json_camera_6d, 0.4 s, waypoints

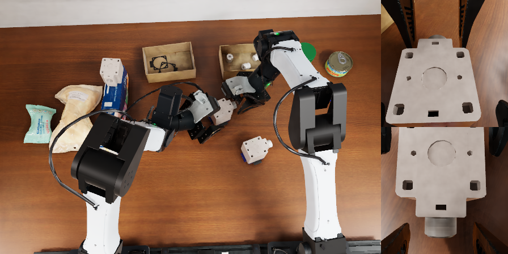R 140 -68 955, -46 55 69, -42 -83 38, 52. L 69 -34 942, 80 -14 58, 40 84 -36, 89. Camera 900, -1 -36 -93
{"right": {"position": [0.140, -0.068, 0.955], "rotation": [-0.781, 0.117, -0.614, -0.420, -0.825, 0.378], "gripper": 0.052}, "left": {"position": [0.069, -0.034, 0.942], "rotation": [0.438, -0.524, -0.731, 0.403, 0.841, -0.361], "gripper": 0.089}}

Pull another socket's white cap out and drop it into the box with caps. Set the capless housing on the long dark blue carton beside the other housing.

{"right": {"position": [0.136, -0.069, 0.947], "rotation": [-0.778, 0.134, -0.613, -0.419, -0.838, 0.348], "gripper": 0.052}, "left": {"position": [0.078, -0.044, 0.944], "rotation": [0.426, -0.524, -0.738, 0.418, 0.837, -0.353], "gripper": 0.090}}
